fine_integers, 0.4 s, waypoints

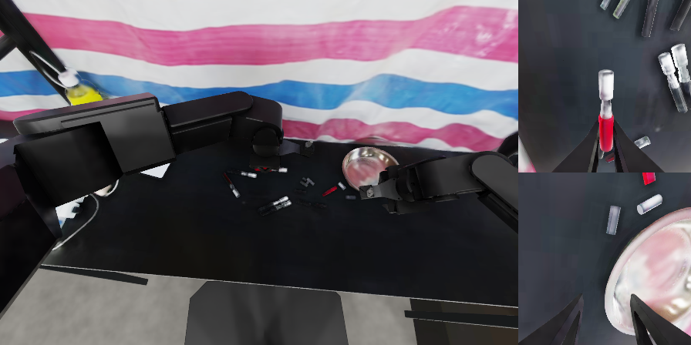R 448 -288 37, 26 2 -96, 96 9 26, 46. L 522 4 51, 0 0 -100, -100 9 0, 13. Base. Camera 219 23 556, 50 0 -87, -1 -100 0
44800,-28753,3733,19827,21791,2902,4637,52183,449,5106,21119,-23226,-5,1259,0,0,0

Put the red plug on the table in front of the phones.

44893,-28616,2940,19824,21835,2884,4665,49960,7998,6938,21146,-23222,242,0,0,0,4
